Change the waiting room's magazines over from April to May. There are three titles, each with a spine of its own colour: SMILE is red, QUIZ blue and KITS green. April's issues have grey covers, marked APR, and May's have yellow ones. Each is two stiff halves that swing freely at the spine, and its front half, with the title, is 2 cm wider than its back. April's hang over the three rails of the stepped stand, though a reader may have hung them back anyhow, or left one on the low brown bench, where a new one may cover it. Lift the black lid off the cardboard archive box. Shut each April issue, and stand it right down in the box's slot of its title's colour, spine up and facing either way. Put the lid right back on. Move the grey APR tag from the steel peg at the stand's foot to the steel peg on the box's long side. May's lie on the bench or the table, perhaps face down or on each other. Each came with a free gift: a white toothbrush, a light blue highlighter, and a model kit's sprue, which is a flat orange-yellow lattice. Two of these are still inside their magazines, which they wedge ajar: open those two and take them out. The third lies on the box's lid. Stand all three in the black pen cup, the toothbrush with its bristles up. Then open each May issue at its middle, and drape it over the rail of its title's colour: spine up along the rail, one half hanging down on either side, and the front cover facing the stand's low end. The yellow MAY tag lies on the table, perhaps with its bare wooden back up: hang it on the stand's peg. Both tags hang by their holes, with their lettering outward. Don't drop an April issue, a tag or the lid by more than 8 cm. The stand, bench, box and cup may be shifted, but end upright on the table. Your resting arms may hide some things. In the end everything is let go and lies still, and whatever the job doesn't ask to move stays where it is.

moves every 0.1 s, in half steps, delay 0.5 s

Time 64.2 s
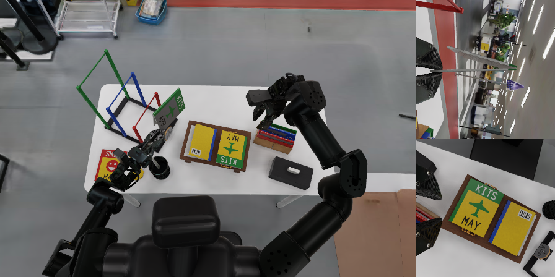C568 R556752367474596489468502595029e604699294 L466769364558501581580481443003e398757231

R506500500 L604492466501528518497
L590490474501524514497
Re502482496 L549492487501514508497
Re502482498 L516490499
R508500502 L500498504
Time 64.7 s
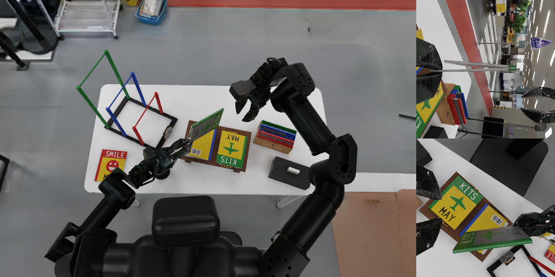C568 R541739367474595484449500586029e595691301 L497771353578516561562495422003e398758242

R504500502
R504500502
hold
hold
hold
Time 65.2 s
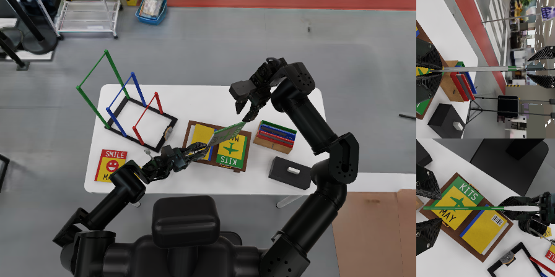C568 R541739367474595484449500586029e596689301 L512770349584523549551500414003e401758252

hold
R498518498
R494538494498500504500
R493548488
R495546488e510504493
R493538490e508496495
R497532492500500500500
R493526492
R493528492
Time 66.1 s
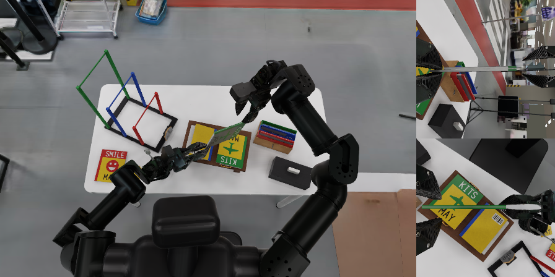C568 R540743367472595484449499586029e597690300 L512770349584523549551501414003e401758252

R494520494
R498510496
R498504498498500498470
R500504498498500498470
R498502498500500500480
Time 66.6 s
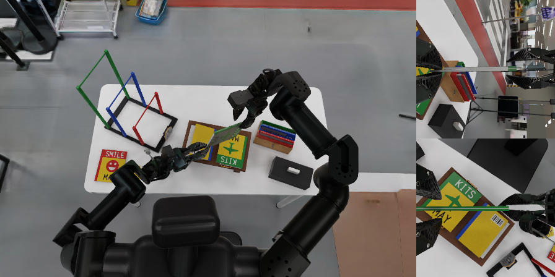C568 R539751365471594484450499586029e598691299 L512770349584523550551501414003e401758252

R500500500500500500493
R500500500500500500493
R500502500500500500493
hold
hold
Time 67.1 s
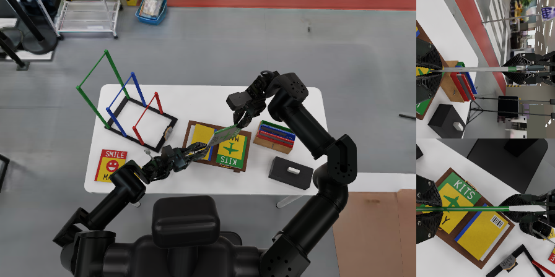C568 R538753364472594484450500586007e598692299 L512770349584523550551501414003e401758252

hold
hold
L500500500500500498527
L500498500500500498527
L498502498500500500522
L498504498498498502509
L498506500
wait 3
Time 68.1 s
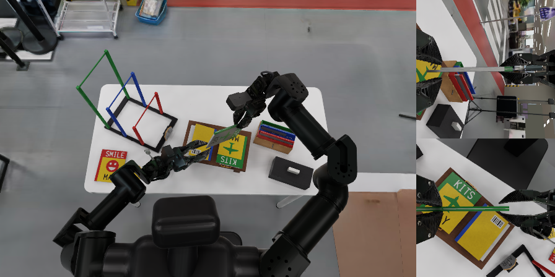C568 R538753364472594484450500586007e598692299 L512770349584522550551501414024e401758252

L479498489
L461492478
L452490473
L452488471
L471494482
L490500493
